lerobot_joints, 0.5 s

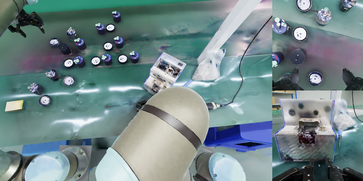R joints 142 -51 145 -195 -157 -101, 305 -94 33, 76 -51 -39, -56 -83 0, 26. L joints 99 -67 82 -105 -90 -10, 620 534 200, 0 0 -100, -34 94 0, 87. Camera 82 -2 764, 37 1 -93, 1 -100 -1
{"right_j1.pos": 142.2, "right_j2.pos": -51.4, "right_j3.pos": 145.1, "right_j4.pos": -194.7, "right_j5.pos": -156.8, "right_j6.pos": -100.9, "right_grip.pos": 30, "left_j1.pos": 98.9, "left_j2.pos": -66.7, "left_j3.pos": 81.6, "left_j4.pos": -105.4, "left_j5.pos": -90.4, "left_j6.pos": -10.4, "left_grip.pos": 100}

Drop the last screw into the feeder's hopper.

{"right_j1.pos": 138.1, "right_j2.pos": -44.3, "right_j3.pos": 144.3, "right_j4.pos": -209.9, "right_j5.pos": -155.6, "right_j6.pos": -110.7, "right_grip.pos": 30, "left_j1.pos": 98.9, "left_j2.pos": -66.7, "left_j3.pos": 81.6, "left_j4.pos": -105.4, "left_j5.pos": -90.4, "left_j6.pos": -10.4, "left_grip.pos": 100}
